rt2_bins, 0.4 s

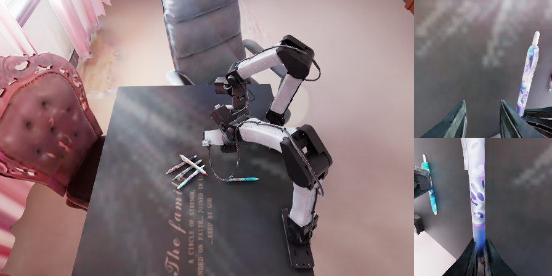R 167 -204 69, -1 62 -79, 6 -78 -62, 10. L 223 -128 80, 4 -42 -91, 1 -91 42, 36. Camera 316 455 948, -1 -57 -82, -100 2 0

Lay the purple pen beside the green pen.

0 131 138 128 135 128 129 243 129 122 126 120 128 129 160
